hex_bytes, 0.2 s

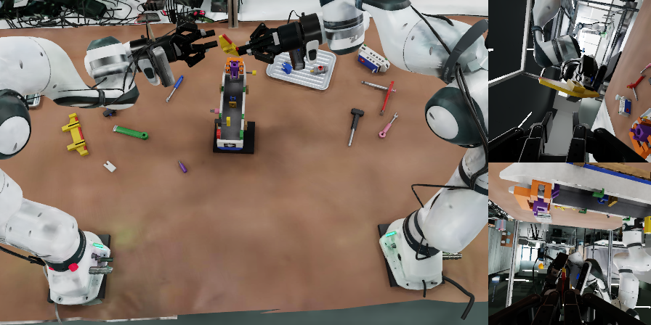R -4 832 754, -96 23 -15, 17 9 -98, 4. L -88 807 774, 97 -9 22, 14 96 -25, 31. Camera 1221, 0 90 43, 100 0 0

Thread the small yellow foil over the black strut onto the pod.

8247A67FB8C06F5945FFE800800800800800800A2A
